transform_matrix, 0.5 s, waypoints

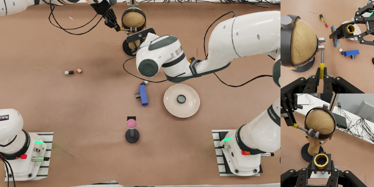R 448 -61 243, 79 -2 -61, 20 -93 30, 44. L 546 77 248, -25 -50 -83, -96 4 26, 13. Camera -202 -9 1072, 42 -2 -91, -3 -100 1
right matrix: 0.577 0.204 0.791 0.448 0.361 -0.932 -0.023 -0.061 0.733 0.299 -0.611 0.243; gripper: 0.044
left matrix: 0.098 -0.964 -0.247 0.546 -0.867 0.039 -0.496 0.077 0.488 0.263 -0.832 0.248; gripper: 0.013

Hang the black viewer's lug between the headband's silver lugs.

right matrix: 0.612 -0.036 0.790 0.468 -0.023 -0.999 -0.028 -0.001 0.791 -0.002 -0.612 0.256; gripper: 0.003
left matrix: 0.097 -0.965 -0.243 0.545 -0.869 0.037 -0.494 0.079 0.486 0.259 -0.835 0.250; gripper: 0.000
